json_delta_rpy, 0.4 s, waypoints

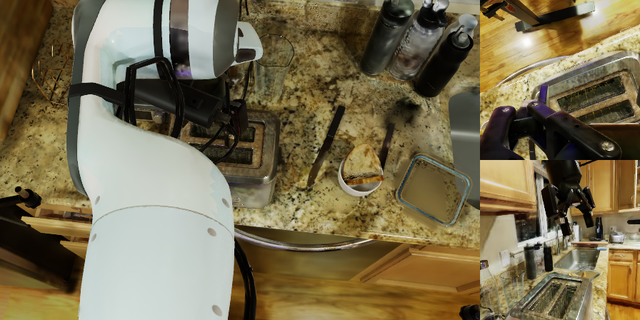R 417 134 380, -24 -6 -97, 24 96 -12, 88. Camera 93 -14 1056, 40 11 -91, 26 -97 0

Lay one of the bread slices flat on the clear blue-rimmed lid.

{"arm": {"position": {"x": 13.6, "y": -23.7, "z": -21.7}, "rotation": {"roll": -5.3, "pitch": -1.6, "yaw": -2.7}, "grip": 0.76}}
